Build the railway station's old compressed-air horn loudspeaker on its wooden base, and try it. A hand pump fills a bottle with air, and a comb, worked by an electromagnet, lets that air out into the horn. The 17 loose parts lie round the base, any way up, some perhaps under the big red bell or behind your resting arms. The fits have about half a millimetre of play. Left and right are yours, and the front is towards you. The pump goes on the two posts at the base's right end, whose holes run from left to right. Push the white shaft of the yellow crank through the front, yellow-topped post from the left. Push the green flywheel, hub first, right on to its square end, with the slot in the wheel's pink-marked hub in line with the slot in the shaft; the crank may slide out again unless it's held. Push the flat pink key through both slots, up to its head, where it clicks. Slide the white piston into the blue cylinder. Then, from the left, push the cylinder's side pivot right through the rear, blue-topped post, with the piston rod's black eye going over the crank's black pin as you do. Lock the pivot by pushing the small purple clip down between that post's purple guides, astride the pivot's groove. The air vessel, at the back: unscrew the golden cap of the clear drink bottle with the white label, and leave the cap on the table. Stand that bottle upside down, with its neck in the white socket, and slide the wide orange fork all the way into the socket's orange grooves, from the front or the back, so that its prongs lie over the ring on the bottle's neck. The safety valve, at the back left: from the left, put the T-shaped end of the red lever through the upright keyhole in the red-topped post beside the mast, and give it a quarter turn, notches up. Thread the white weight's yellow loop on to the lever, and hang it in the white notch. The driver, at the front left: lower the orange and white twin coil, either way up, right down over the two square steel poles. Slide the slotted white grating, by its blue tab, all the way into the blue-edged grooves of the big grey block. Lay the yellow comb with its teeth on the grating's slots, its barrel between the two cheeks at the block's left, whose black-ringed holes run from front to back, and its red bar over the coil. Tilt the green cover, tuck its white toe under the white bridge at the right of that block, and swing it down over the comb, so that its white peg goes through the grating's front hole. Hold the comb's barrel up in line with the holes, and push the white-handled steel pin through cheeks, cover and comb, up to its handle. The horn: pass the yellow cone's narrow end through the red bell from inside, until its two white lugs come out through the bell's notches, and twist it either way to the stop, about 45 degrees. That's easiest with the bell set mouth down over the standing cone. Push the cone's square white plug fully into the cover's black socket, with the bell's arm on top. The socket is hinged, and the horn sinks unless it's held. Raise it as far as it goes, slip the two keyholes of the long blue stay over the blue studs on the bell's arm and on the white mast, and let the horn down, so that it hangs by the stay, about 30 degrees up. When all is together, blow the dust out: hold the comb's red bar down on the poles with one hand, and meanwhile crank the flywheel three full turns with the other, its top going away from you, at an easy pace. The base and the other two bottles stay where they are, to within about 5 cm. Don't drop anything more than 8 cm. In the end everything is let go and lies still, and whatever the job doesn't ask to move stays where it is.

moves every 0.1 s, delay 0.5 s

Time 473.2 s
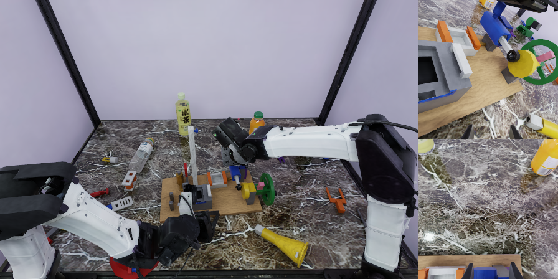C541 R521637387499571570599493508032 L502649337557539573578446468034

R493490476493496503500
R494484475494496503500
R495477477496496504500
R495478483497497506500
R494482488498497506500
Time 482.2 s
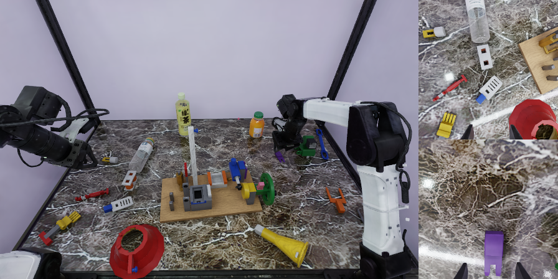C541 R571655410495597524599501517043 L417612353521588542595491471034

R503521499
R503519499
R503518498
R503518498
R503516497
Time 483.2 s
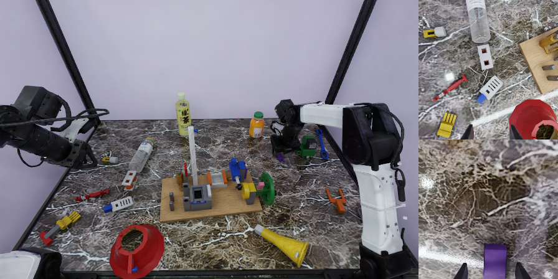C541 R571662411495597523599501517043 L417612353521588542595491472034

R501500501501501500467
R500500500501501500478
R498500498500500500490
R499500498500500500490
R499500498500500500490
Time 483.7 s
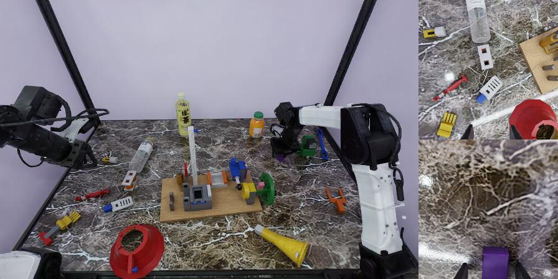C541 R571664411496597522599500517038 L417612353521588542595491472034

hold
R499500498
R499500498
hold
hold
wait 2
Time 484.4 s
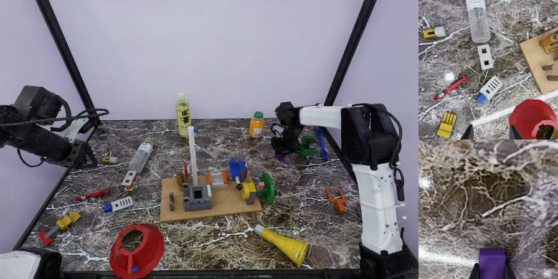C541 R572663411497597523599499516022 L417612353521588542595491472034

R499496499
R500493499
R500482496
R500472493
R499469479
R499465467
R498466472
R496470472503499501490
R495478472504499502490
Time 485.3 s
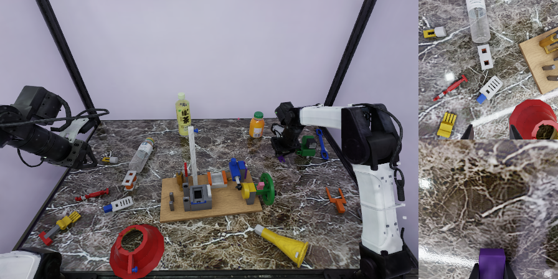C541 R572663411497597523599500516022 L417612353521588542595491472034

R496487462
R495487461504500501490
R493483467506500502490
R492483471508500502490
R494484485507500502490
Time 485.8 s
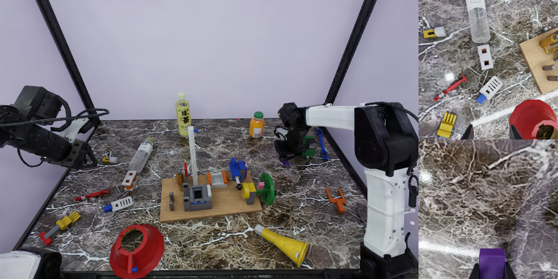C541 R572659399497598519599500516022 L417612353521588542595491471034

R495488487507500502490
R496490490507501501490
R496493485505500501490
R495490487505500501490
R495491497506500501490
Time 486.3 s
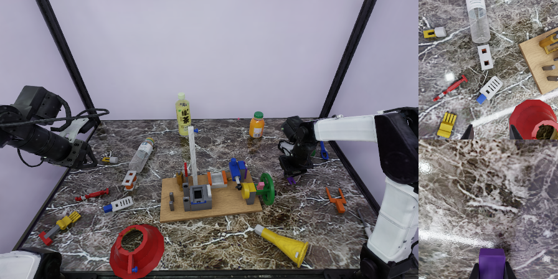C541 R572660379497599515599500517022 L417612353521588542595491471034

R497494501507501501490
R497496504506500501490
R497497505506500501490
R496492508506500501490
R496495508505500501490
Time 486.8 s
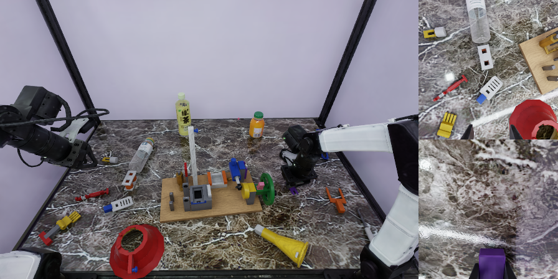C541 R572662370497599515599500517022 L417612353521588542595491471034

R496498508505500500490
R497499508504499500490
R497500508504499500490
R497501508503499501490
R497501507503499501490
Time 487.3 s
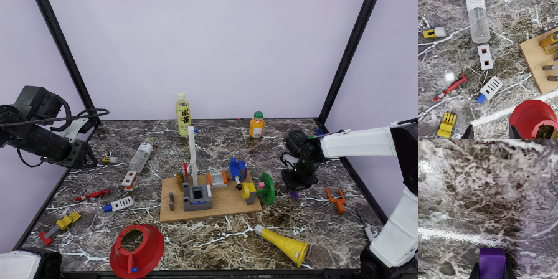C541 R572663368497599517599501516022 L417612353521588542595491471034

R497500506
R497501506
R497500506
R497500505
R497500505
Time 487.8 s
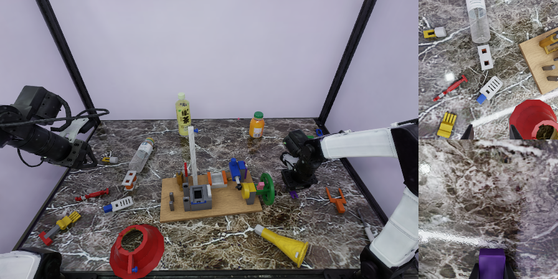C541 R571663368497598519599500516022 L417612353521588542595491471034

R498500504
R498500503
R499500502
hold
R499500501500499500516
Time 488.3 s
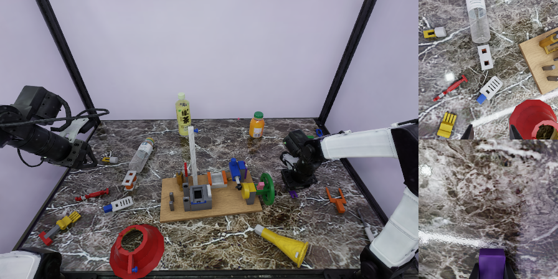C541 R571663369496598520599500516022 L417612353521588542595491471034

R499500501500500499516
R499500501500500499513
R502500500
R502500501
R502500500
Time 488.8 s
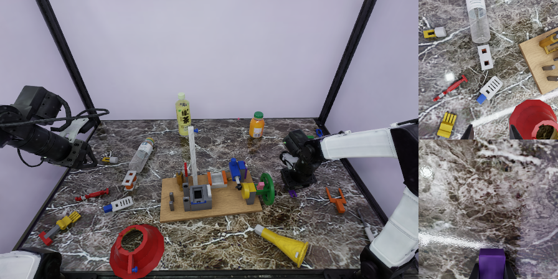C541 R571664369496598521599501516022 L417612353521588542595491471034

R502500500
R502500500
R502497500
R502494499
R503486497
R503478495
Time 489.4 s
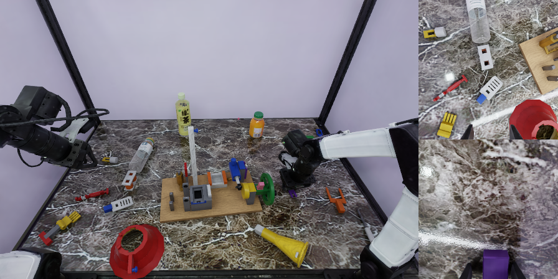C541 R570664370496598521599501517035 L417612353521588542595491471034

R502472494
R500467495
R499469498503500502500
R498475499503500502500
R498482499502500502500
R498485499
R498485500503500502500
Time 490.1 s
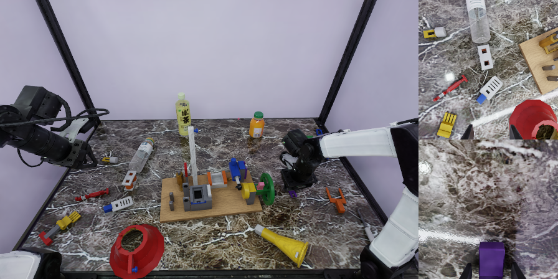C541 R571662368498598518599499517035 L417612353521588542595491471034

R497485501503500502500
R497486502503500503500
R497489502502500502500
R498495500
hold
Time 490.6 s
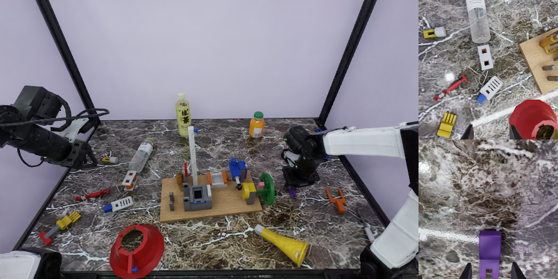C541 R572659367498598518599499517035 L417612353521588542595491471034

R499502498
R499502499
R499502500
hold
hold
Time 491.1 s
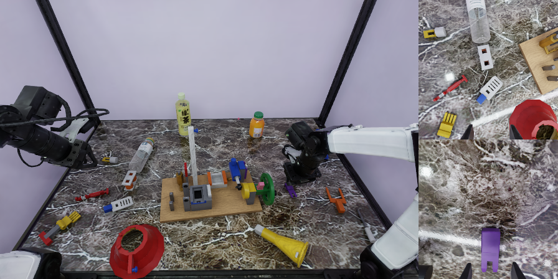C541 R571655368497598521599499517035 L417612353521588542595491471034

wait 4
R500500501497500500508
R500499503494500499508
R499495507487500498506
R499494509481500496500
R500493507475500495500
R505493502470500494500
R508494496468500493500
R510495491467500493500
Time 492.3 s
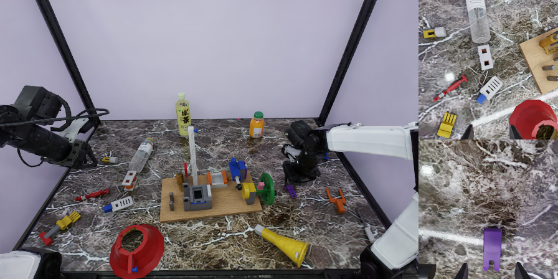C541 R570654369497598519599500517043 L417612353521588542595491471034

R511502483472499494500
R512506478477499495500
R513508476482499496500
R511505482487499497500
R509506488491499498500
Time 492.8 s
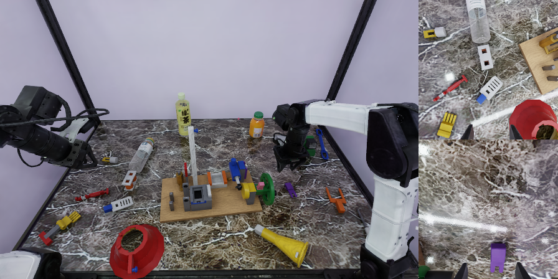C541 R566650380500600498599500516043 L417612353521588542595491471034

R508508489493499499500
R508509490494500499500
R508509490494500499500
R508509490494500499500
R508508492495500499500
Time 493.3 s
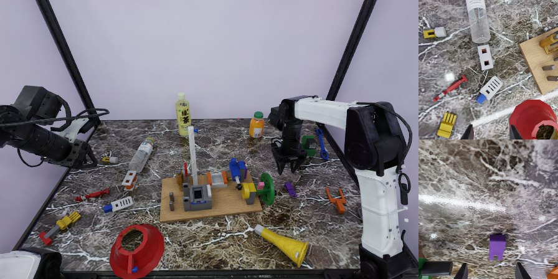C541 R567652377504598479599499516043 L417612353521588542595491471034

R508507492495500499500
R508507492495500499500
R508507493495500499500
R507506493496500499500
R504505495496499500500
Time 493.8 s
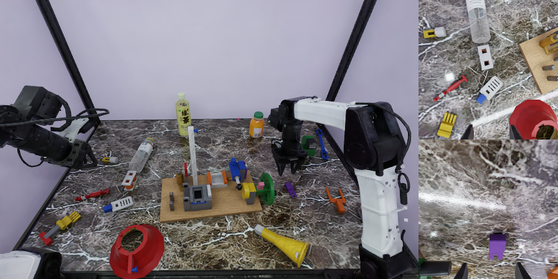C541 R567652376505597478599499516043 L417612353521588542595491471034

R502502496
R500500498
R500499498
R500497499
R500497499
R500497500
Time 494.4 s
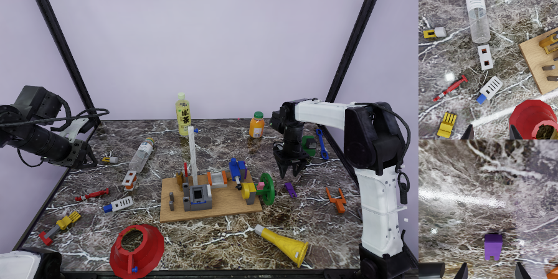C541 R569654375505597474599499516043 L417612353521588542595491471034

R500498501
R500498502
R499498502
R499498502
R499498502
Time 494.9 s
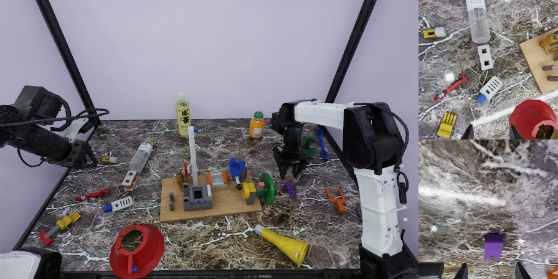C541 R569655374505596473599500517043 L417612353521588542595491471034

R500499502
R501502500
R502506498
R503512496
R503516494
R502518495
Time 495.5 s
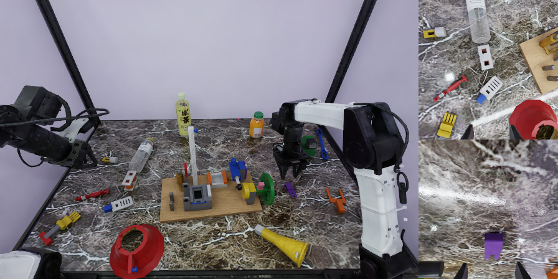C541 R569654374505596473599500517043 L417612353521588542595491471034

R501512499
R500510501503500500500
R500510501503500500500
R500511500
R501512498
R500509500
